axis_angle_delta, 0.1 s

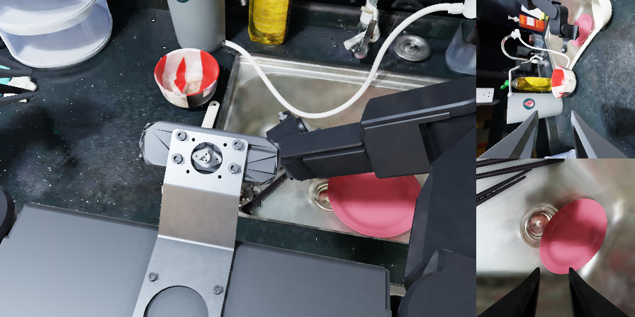R 428 -129 -88, 22 -46 -86, 44 -74 51, 31. L 310 356 196, 40 -85 -35, -35 21 -91, 35. Camera -49 -48 660, 53 11 -84, 20 -98 0

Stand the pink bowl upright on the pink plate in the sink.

right position: 0.4 1.2 5.3; rotation: 0.34 0.06 0.94 10.1; gripper: 3.5
left position: 0.0 0.0 0.0; gripper: 3.6
